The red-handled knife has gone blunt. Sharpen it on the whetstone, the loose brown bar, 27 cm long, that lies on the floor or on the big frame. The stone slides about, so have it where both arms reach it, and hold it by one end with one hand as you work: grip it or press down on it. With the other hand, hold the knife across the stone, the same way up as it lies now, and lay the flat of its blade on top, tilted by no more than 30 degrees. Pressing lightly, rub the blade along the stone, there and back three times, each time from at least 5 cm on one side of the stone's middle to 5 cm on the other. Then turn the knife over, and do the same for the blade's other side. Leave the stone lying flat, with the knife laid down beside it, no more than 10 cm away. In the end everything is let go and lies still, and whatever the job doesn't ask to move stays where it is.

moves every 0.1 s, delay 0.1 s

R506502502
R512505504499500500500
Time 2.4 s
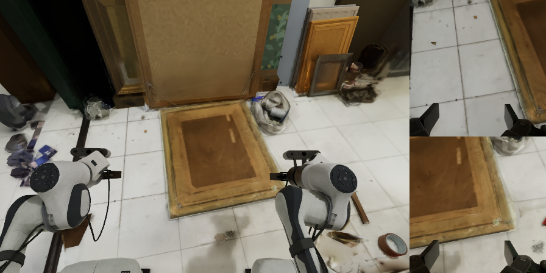C552 R590699351498588548600501503088e575650201 L407696349498587548600502501088e426652198

R525510509498500500500
R537514514497500499500
R539514515497501499500
R544515517496501498494
R547514518495501498494
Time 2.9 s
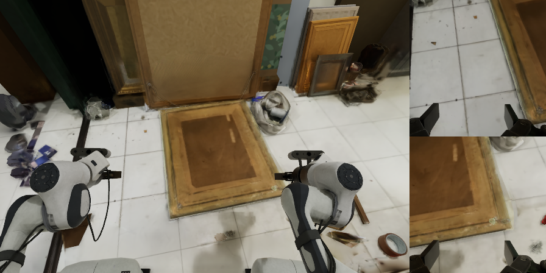C552 R597704353497589546600502503088e576646205 L407696349498587548600502501088e426652198

R550514520495501498494
R540509516496500498500
R541510517496500498500
R542510517496500497500
R547512518496501497500
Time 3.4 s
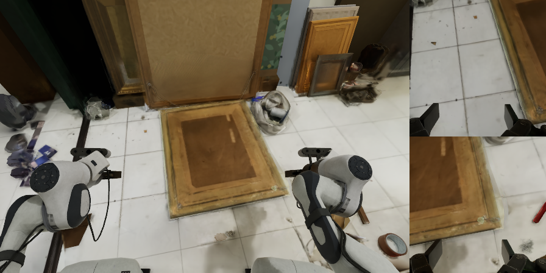C552 R610709358496591541600503502082e578637216 L407696349498587548600502501088e426652198

R538509514497501498500
R540511515497500498494
R542511516496500498494
R547513518496500498495
R537509515497500498500
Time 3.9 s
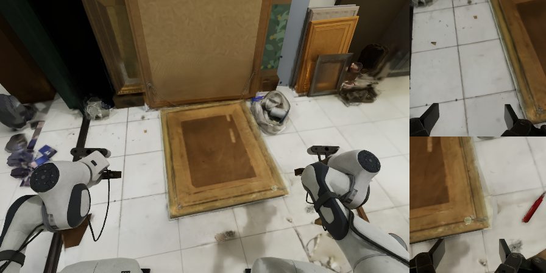C552 R623715362497593537600503501076e582631228 L407696349498587548600502501088e426652198

R537511518497500498500
R537511520497500498500
R541513522496499499500
R532509518
R534510520497500500500
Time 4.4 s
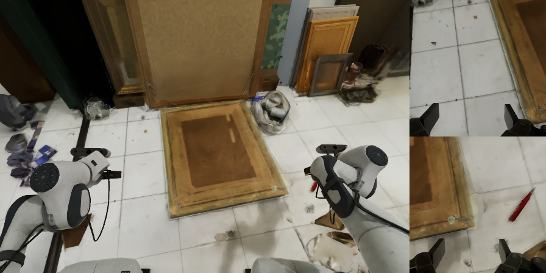C552 R635719365499594533600501500076e585626239 L407696349498587548600502501088e426652198

R535511522497500500500
R540513523
R532509520
R534511520498500500500
R536511521497500500500
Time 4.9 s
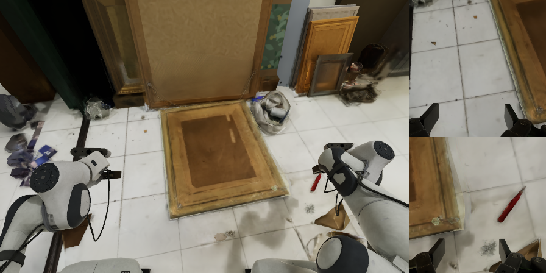C552 R649725369499596528600501500076e589624255 L407696349498587548600502501088e426652198

R541513523497500500500
R532510519
R534512518496500500500
R535513519496500500500
R539514519496500501500
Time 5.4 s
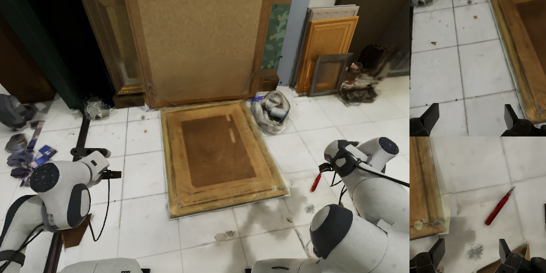C552 R661731374500597525600500499076e591625271 L407696349498587548600502501088e426652198

R544518515495500501500
R546522510494500500500
R545523506494500500500
R542526499494500500500
R539528494495500501500
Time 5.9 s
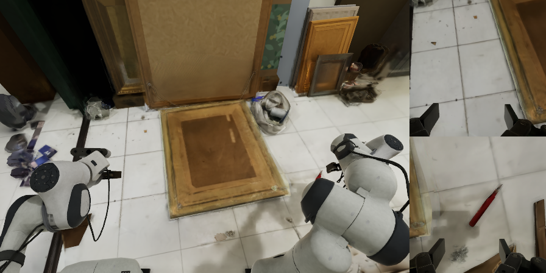C552 R676739377501598519600499499076e593629289 L407696349498587548600502501088e426652198

R537529490496500501500
R536529487496500502500
R535529487496500502500
R534529487497500502500
R524520494
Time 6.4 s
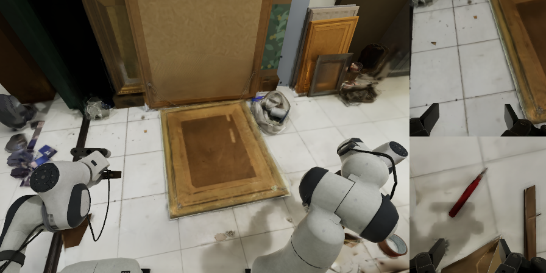C552 R689750370501599512600499498076e598636300 L407696349498587548600502501088e426652198

R524521494498499502500
R526522494498499502500
R530526492498500502500
R524520494
R528520496498500502500
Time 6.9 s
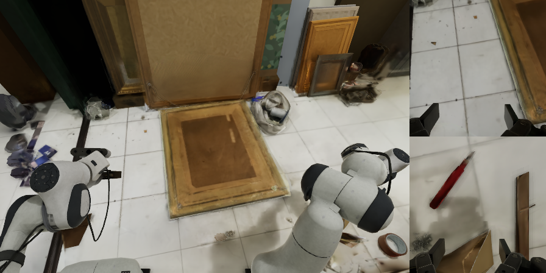C552 R698760364501600508600499498076e604642307 L407696349498587548600502501088e426652198

R532520499498500502500
R536520500498500502500
R541521503498500502500
R542520505498500502500
R538517508498500502500
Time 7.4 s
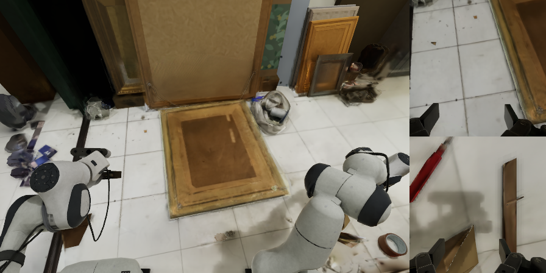C552 R709768361501600503600499497076e611650312 L407696349498587548600502501088e426652198

R532513509
R525512510
R519511510500499502500
R514509509
R512508508
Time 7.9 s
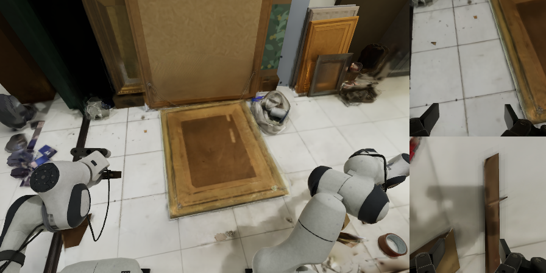C552 R719774361501600499600499497076e619660316 L407696349498587548600502501088e426652198

R510506507
R509505506
R506505505
R504506505
R502506505
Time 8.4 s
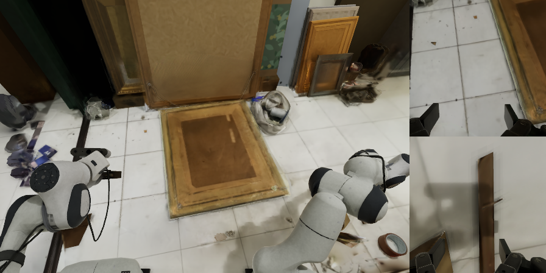C552 R722777362501600498600499497076e621664317 L407696349498587548600502501088e426652198

R502504506
R502501506
R502499506
R502499505
R502498505
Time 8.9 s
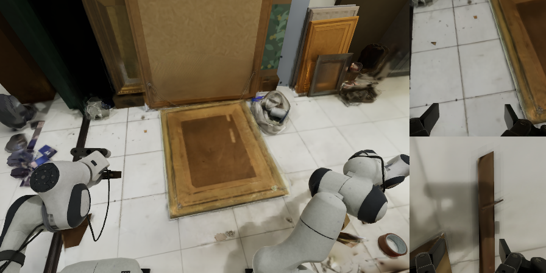C552 R723778362501600498600499498076e622665318 L407696349498587548600502501088e426652198

R502499503
R501499502
hold
hold
hold
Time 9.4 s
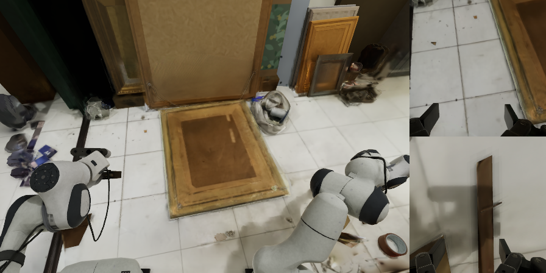C552 R723778363499600500600501498076e623665317 L407696349498587548600502501088e426652198

hold
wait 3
R502503499
R504506499
R509513499
R515520499500499499500
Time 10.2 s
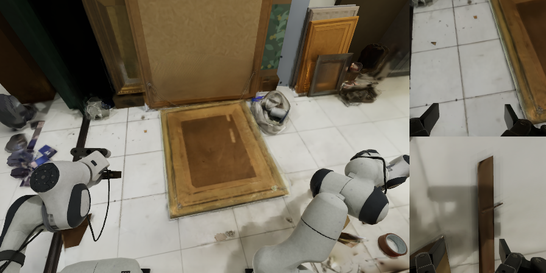C552 R723778363499600500600501498076e624666317 L407696349498587548600502501088e426652198

R517526499500498499492
R517529500500498499492
R515525501500499499493
R512521503501499498492
R509517504501500498492
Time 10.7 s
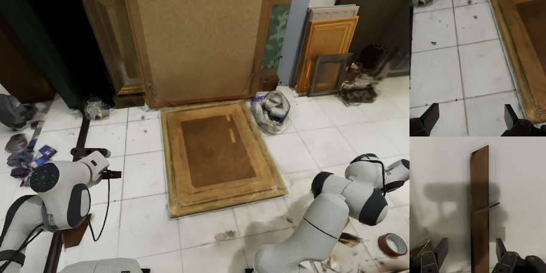C552 R726787362498600499600502499068e627672318 L407696349498587548600502501088e426652198

R507513504501500498493
R506510504
R506509503501500498495
R506509503501500498495
R506510502501500498495
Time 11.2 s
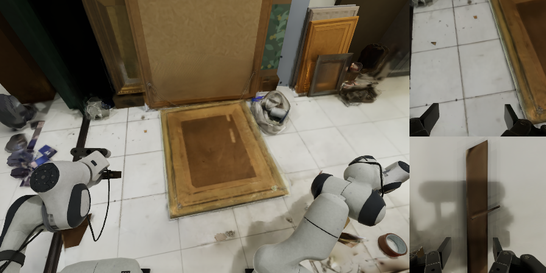C552 R727792362498600499600502500057e629676319 L407696349498587548600502501088e426652198

R506509502
R506508502
R506505502502500498484
R506503503502500498484
R505501502502500498486
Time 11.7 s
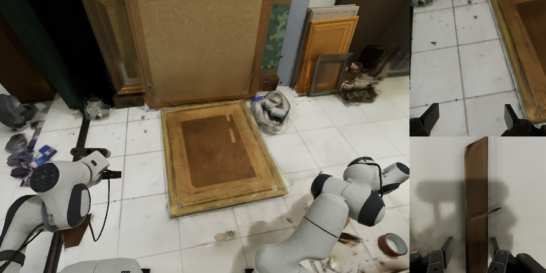C552 R727794362498600499600502500046e630677319 L407696349498587548600502501088e426652198

R505500502
R505500502
R505500502
R503501501
R502501501
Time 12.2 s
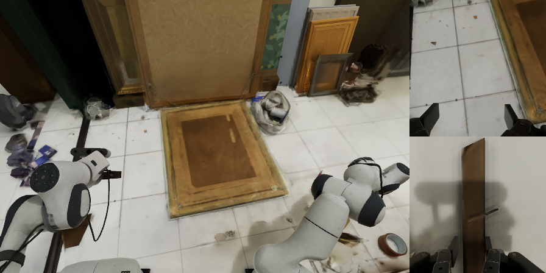C552 R728794363499600500600501500039e630678318 L407696349498587548600502501088e426652198

hold
hold
R499500499499500500493
R499500499499500500493
R499500499499500500494
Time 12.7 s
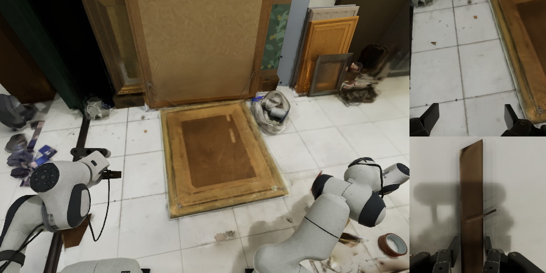C552 R729795363499600501600501500035e630678318 L407696349498587548600502501088e426652198

hold
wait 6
R499500499499500500493
R499500499499500500493
R500500499499500500494
hold
